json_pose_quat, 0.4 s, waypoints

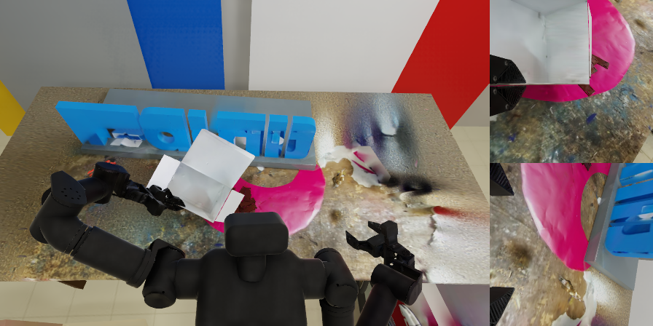R 266 -444 160, 75 31 -59, 38 -93 -1, 103. L 343 273 181, 13 -59 -79, -72 49 -49, 2. Camera -156 29 1258, 55 -2 -83, 0 -100 2
{"right": {"position": [0.266, -0.444, 0.160], "rotation": [0.091, -0.875, -0.171, -0.444], "gripper": 0.103}, "left": {"position": [0.343, 0.273, 0.181], "rotation": [0.067, 0.394, -0.861, 0.315], "gripper": 0.002}}

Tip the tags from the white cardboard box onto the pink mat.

{"left": {"position": [0.333, 0.288, 0.171], "rotation": [0.125, 0.437, -0.831, 0.321], "gripper": 0.000}}
